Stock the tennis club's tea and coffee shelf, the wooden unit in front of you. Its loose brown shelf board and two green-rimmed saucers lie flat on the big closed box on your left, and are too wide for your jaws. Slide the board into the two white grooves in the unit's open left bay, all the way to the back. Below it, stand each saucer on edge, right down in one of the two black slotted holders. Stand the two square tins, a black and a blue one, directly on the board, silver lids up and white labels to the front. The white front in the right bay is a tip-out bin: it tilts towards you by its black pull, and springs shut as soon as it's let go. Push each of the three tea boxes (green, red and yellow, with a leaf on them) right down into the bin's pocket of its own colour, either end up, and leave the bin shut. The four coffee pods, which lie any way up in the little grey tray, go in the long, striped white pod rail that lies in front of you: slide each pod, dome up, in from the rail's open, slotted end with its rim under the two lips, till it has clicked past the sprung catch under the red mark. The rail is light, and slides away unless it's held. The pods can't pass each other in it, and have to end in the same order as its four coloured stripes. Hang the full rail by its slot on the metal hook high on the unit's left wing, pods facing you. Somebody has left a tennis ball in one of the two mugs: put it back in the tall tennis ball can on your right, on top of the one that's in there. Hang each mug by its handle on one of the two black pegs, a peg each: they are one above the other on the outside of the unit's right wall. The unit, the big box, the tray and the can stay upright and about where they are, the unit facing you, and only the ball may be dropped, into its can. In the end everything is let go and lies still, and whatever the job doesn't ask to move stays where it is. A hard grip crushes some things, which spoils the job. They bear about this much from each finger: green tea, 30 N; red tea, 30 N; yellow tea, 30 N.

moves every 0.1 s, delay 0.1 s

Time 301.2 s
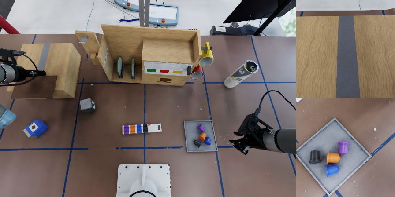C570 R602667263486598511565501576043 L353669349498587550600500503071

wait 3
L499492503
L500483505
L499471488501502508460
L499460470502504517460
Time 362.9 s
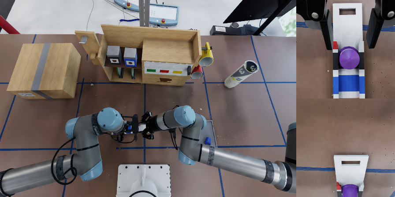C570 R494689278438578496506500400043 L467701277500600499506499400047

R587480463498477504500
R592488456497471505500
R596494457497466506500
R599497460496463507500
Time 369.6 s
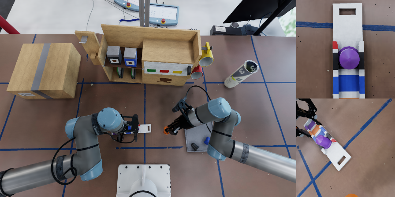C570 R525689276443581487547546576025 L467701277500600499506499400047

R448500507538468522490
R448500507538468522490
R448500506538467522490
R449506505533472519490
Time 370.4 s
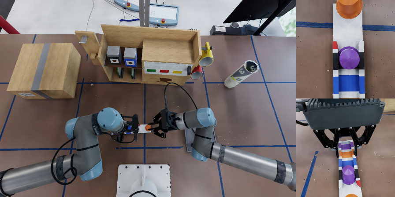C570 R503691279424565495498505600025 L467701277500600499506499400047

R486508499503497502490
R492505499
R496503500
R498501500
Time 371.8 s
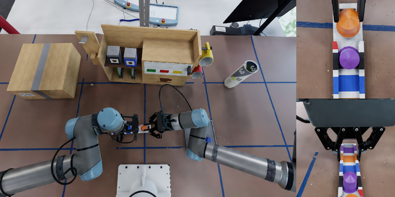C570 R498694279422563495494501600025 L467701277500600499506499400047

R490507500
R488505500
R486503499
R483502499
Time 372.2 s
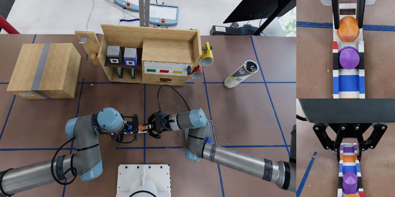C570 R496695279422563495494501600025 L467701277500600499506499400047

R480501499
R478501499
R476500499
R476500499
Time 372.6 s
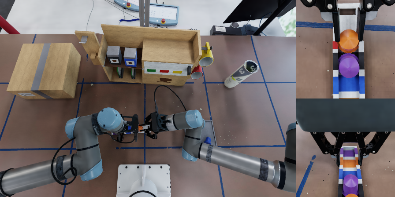C570 R491696278422563495494501600025 L467701277500600499506499400047

R478500499
R484500500500500500518
R489500500500500500518
R494500500500500500518
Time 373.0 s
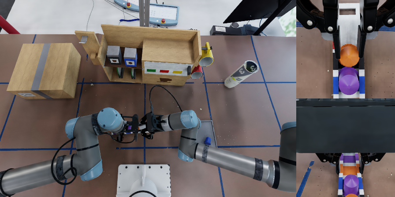C570 R486696278422563495494501600025 L467701277500600499506499400047

R497500500500500500518
R499500500500500500511
R500501500
hold
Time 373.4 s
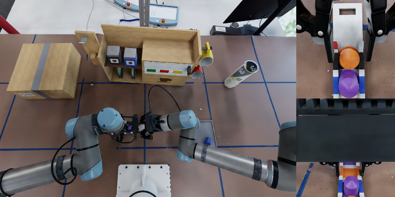C570 R485695278422563495494501600043 L467701277500600499506499400047

R508493501
R516484501
R537469502500501500500
R556457504499502499500
R568461501490509493500
R574470497481517488500
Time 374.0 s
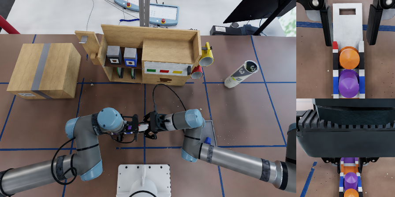C570 R492690278422563495495501600043 L467701277500600499506499400047

R575481493472524482500
R574490490466529479500
R573495489463532477500
R572498488462533476500
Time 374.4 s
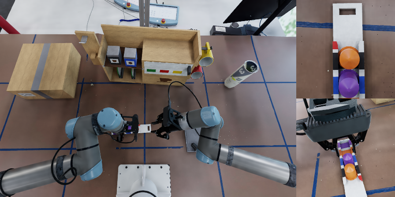C570 R512684277432573493517524596043 L467701277500600499506499400047

R571499487461534475500
R571499487461534475500
R571499486461534475500
R571499486461535475500
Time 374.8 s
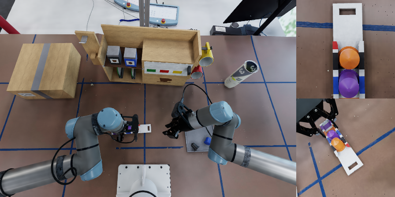C570 R529685274445582485548546575043 L467701277500600499506499400047

R571499486460535475500
R571499486460535474500
R570499486460535474500
R570499486460534474500
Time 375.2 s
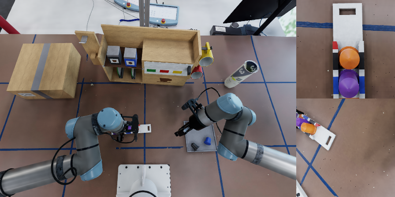C570 R546685270457586471576552540043 L467701277500600499506499400047

R570498485460534475500
R570498485460535475500
R570499486460535475500
R569498486461535474500
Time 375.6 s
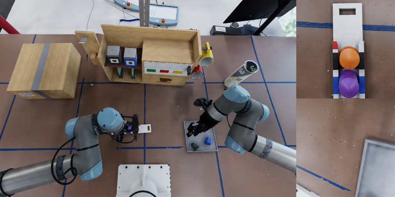C570 R562685266464581454591540500043 L467701277500600499506499400047

R568498486461534475500
R566498487462533475500
R555498489468528480500
R545498491474523483500
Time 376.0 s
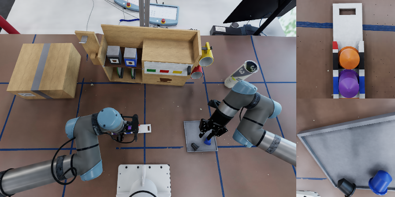C570 R576685263466573441593519469043 L467701277500600499506499400047

R530498495483515489500
R519499497489509493500
R511499499494505496500
R506499499497503498500
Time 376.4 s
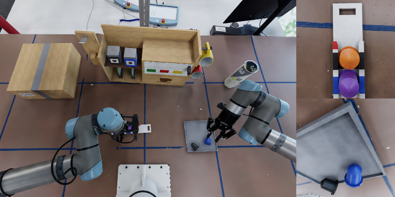C570 R585685262464566434588501453043 L467701277500600499506499400047

R504499500
R502499500
hold
hold
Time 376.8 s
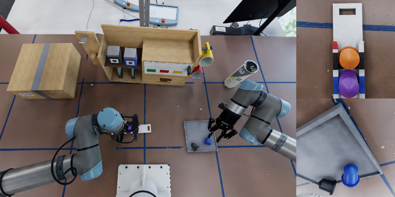C570 R586685262464565433588500452043 L467701277500600499506499400047

hold
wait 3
R501509502
R502518504
R502526504
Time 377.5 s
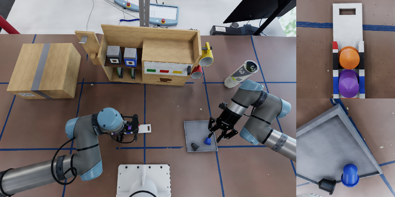C570 R586685262463565433588500452043 L467701277500600499506499400047

R501531504
R500531501
R498530499
R497526497
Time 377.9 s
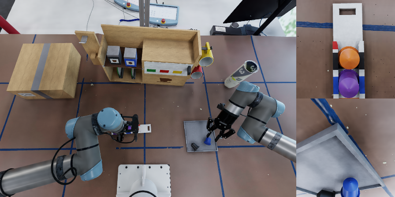C570 R587692263463565433588500452043 L467701277500600499506499400047

R497523496
R497516496500500500460
R498510497500500500460
R498506498500500500460
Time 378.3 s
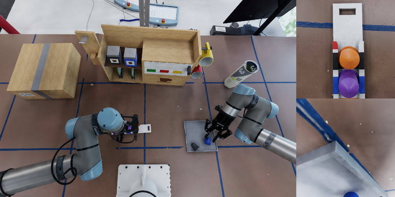C570 R586697262463565433587500452043 L467701277500600499506499400047

R499503499
R499502500500499500473
R499502500500499500475
R499502500500500500475
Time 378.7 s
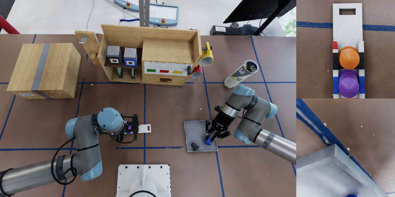C570 R586698262463565433588500452025 L467701277500600499506499400047

R499501500500500500475
hold
hold
hold
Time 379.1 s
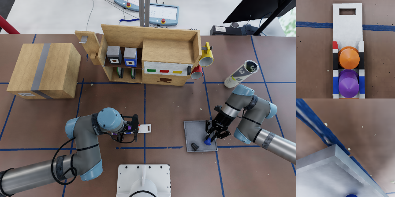C570 R586698262463565433588500452025 L467701277500600499506499400047

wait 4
R499490500
R499479500
R487464502508493505490
R475452505516487510490
R460455508525479515490
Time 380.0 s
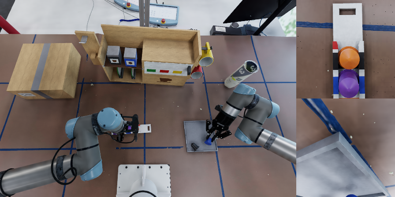C570 R585692262464566434589503454025 L467701277500600499506499400047

R449462511532473519490
R441471513536469522490
R437479513538467524490
R433484514539466525490
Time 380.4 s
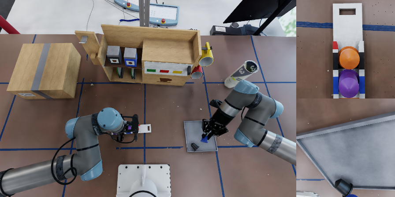C570 R573684265466577446594527479025 L467701277500600499506499400047

R432488514539466525490
R431492514539466525490
R430495514540466525490
R430497513540466525490
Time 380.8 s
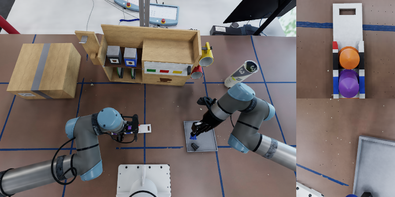C570 R557682269462584462587547518025 L467701277500600499506499400047

R430498513540466526490
R430498513540466526490
R430499513540465526490
R431502513540466525490
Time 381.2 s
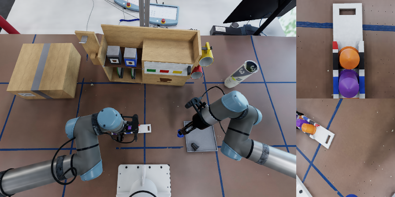C570 R540681272452585478565551557025 L467701277500600499506499400047

R431504513540466525490
R431508513540466525490
R430512513540466525490
R430516512540466525490
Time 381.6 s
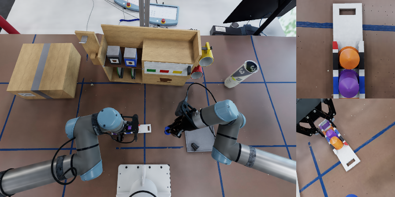C570 R524683276439579490534537586025 L467701277500600499506499400047

R430519512540466525490
R434523509535471522490
R438527507530475518490
R450526504520483513490
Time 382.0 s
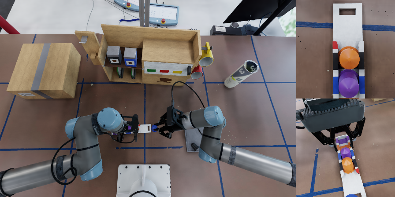C570 R510687278428569495507515599025 L467701277500600499506499400047

R460524501513489508490
R474517500507494505490
R483510499503497502490
R490505499
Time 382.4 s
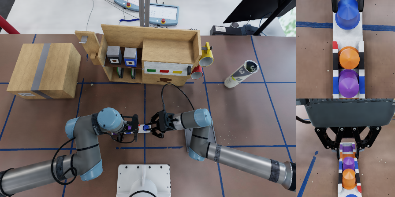C570 R499693279422563495495501600025 L467701277500600499506499400047

R494502499
R497501499
R498501498
R498500498
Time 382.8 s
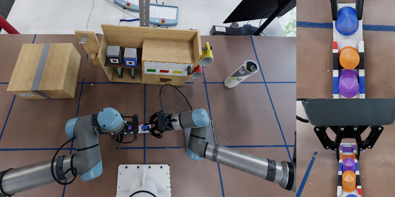C570 R498694279422563495494501600025 L467701277500600499506499400047

hold
hold
hold
hold
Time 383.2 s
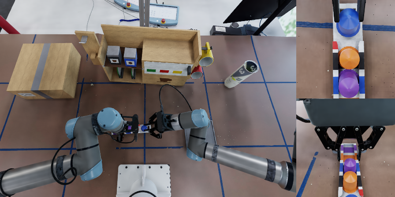C570 R498694279422563495494501600025 L467701277500600499506499400047

hold
R498503501
R497507500
R493507500
R490507500
R488504500
R487503500
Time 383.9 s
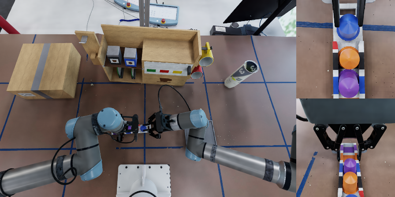C570 R496695279422563495494501600025 L467701277500600499506499400047

R484502499
R481502499
R478501499
R476501499
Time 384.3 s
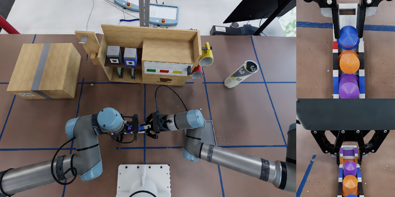C570 R493695278422563495494501600025 L467701277500600499506499400047

R477500499
R479500499
R485500500501500500518
R490500500501500500518
